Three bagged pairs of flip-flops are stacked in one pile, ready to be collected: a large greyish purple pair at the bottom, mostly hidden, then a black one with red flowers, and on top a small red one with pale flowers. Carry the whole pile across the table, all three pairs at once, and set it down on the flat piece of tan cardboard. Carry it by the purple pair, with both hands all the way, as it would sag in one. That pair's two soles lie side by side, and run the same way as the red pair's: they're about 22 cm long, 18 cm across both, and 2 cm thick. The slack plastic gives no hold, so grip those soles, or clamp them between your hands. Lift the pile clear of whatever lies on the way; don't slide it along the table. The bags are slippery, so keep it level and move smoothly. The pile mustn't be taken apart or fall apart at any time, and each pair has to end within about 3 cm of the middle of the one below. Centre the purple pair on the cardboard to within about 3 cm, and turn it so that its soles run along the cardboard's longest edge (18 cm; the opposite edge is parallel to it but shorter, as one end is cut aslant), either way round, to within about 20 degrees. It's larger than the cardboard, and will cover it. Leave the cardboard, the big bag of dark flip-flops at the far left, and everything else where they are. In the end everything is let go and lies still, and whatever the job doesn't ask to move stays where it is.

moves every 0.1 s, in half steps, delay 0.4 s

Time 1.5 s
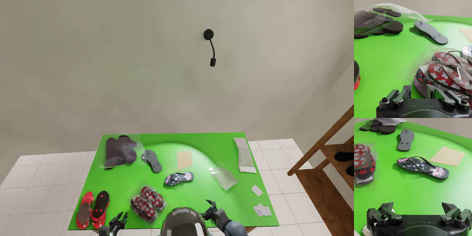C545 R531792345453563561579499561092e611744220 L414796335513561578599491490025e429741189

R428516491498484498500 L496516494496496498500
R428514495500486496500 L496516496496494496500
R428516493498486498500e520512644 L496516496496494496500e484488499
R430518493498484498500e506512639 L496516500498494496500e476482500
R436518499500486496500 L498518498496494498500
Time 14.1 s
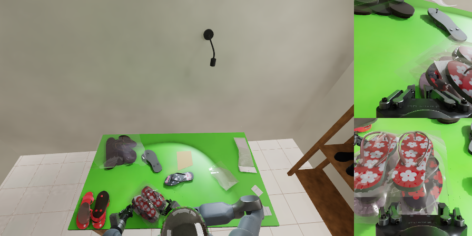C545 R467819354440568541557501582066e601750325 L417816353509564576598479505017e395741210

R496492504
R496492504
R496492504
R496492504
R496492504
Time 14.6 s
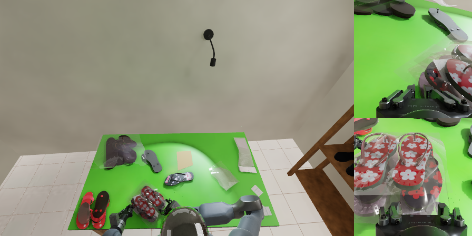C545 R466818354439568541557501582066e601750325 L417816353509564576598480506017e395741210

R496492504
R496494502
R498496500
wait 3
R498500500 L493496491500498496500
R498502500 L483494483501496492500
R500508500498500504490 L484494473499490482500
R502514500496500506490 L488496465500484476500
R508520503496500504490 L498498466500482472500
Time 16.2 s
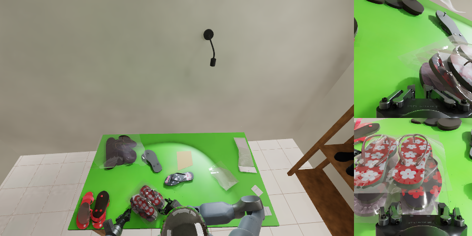C545 R464817355435564540556505583066e602750324 L416815345514562577590460516017e401738202

R508516499 L503498492501488482506e513496489
R506512496498500500490 L502498494501488482506e509496493
R506512496 L507500492500486478505
R508514497 L505502490499488480500
R508514497 L504502494499488480500
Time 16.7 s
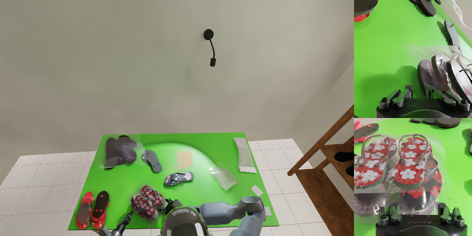C545 R465819355434564539556508582066e603750323 L419814340518558580572437529024e411739195

R506512496 L504504496500484476500
R506512496 L502504498499486482500
R506512496 L502504500499488482500e506502498
R506512496 L502502502499486480500e504502500
R506512496 L498504500499492488500
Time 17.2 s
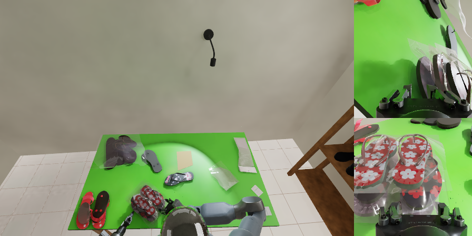C545 R465819355433563539556509582066e603750323 L422813339521554582555425536029e415739193

R506510496 L496504500
R504506498 L494502500
R502504498 L496500502
L496500502
L494500502
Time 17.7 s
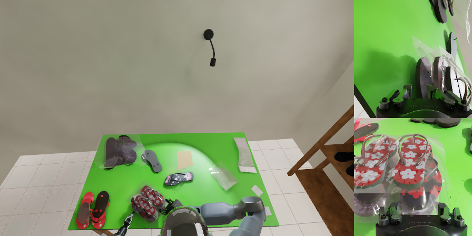C545 R465820355433563539556509582066e603750323 L423814339521551583541418540029e417741193

L494500502
L496500502
L496500502
L496500502
L496500502
L496500502
L496500502
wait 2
L501506510
L503512520
L505510516
L503510512
L505512512
L505512514
L503508512
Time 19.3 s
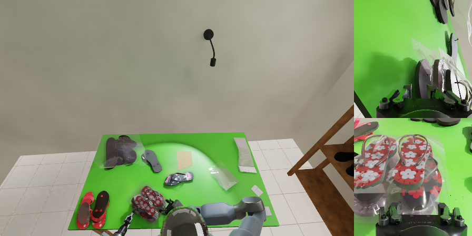C545 R466821354433564539556509582066e603750323 L423815341521551583540418540029e417743194

L502506506
L502506506
L503508508
L503508508
L502506506
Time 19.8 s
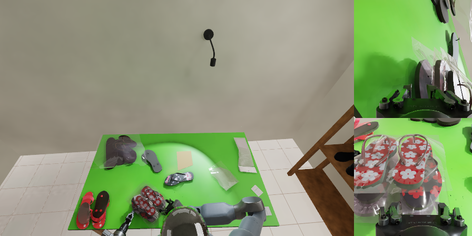C545 R466821354433564539556508582066e603750323 L424817345521551583540418540029e416746197

L502506504
L502506502500500502471
L502504500500500502471
R498500496 L502502500500500500477
L504498500500502500484
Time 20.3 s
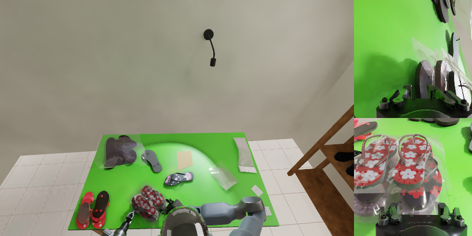C545 R466821355434564539557508582066e603750323 L424818346521551584540418540029e416748198

L504498500500502500484
L504498502500500500484
L504498502
L504498502
L504498500
L504496500
L504498500
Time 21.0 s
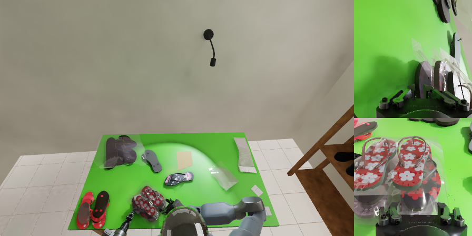C545 R466821355434564539557508582066e603750323 L424819346520552583541418541017e416748199

L504498502
L504498502
L504498500
L504498500
L504498500
L504498500
L504498500
L504498500
L506496502500502500505
R498498498 L510496505
R498494498 L510492505
R498490498 L508488505502502498500
R498480496502500498490 L508480503504502496500
R496470496504500498490 L506472502506502496500
R496466498506500500490 L506466504508502499500
R496466500 L506466504506502498500
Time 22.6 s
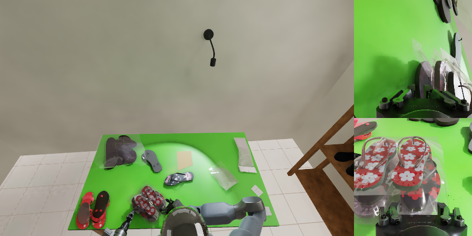C545 R466821355434564539557508582066e604749323 L424819346520552583541419542017e416748199

R496474500 L506472504
R496478500 L506476504
R496486500 L508484505
R496490500 L508488505
R496492500 L508490505
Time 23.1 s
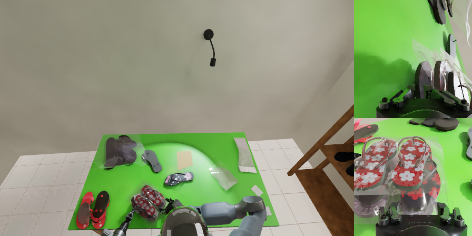C545 R466816355435564541557505582066e604748323 L424815346521550584540417539017e416747197

R496492500 L506490504
R496492500 L506490504
R496492500 L508490505
R496492500 L508490505
R496492500 L508490505
R496492500 L508490505
R496492500 L508490505
R496492500 L508490505
R496492500 L508490505
R496492500 L508490505
R496486500 L508482505
R496480500 L508476505
R498466502502500500490 L510464507
R502458504 L511456511
R505452510502502500490 L517448519504504500500
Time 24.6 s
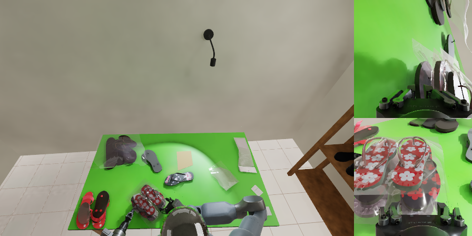C545 R466814355435564541557505582066e604748324 L424813346521550584539417539017e416746197

R509452515502504502490 L520446526504506500500
R516458523502508502490 L527452538504510500500e464506526
R522464532502508502490 L533458548504512500500e455514539
R529478540502510500490 L540474559504512500500
R535488545502512500490 L545484565504514498500
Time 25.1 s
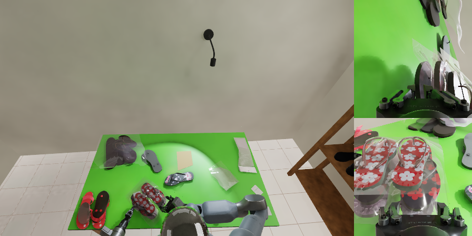C545 R468807356436564542558505582066e606746324 L425806348521550584539417539017e415746198

R533494540500512500490 L544490561502514498500
R533494540500512502490e516482497 L544490561502514498500
R535494545500512502490e516482497 L546490563502514498500e459528573
R533496542500510500490 L544490561502514498500e459524573
R531496544500510500490 L544492561502514498500
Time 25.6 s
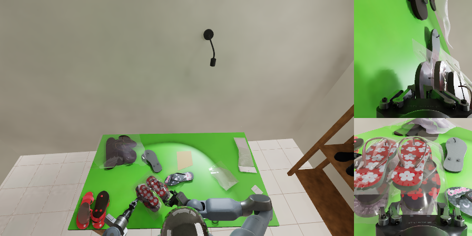C545 R475802365439564548564504576066e610742323 L432801360528549582543417535017e406752208

R533496544500512500490 L546492563502514498500
R531496542502512500490 L544490561502514498500
R531496544502512502490 L546490561502514498500e476518579
R533496544500512502490 L548492564502514498500e478514583
R533496544500512500490 L546492559502512498500
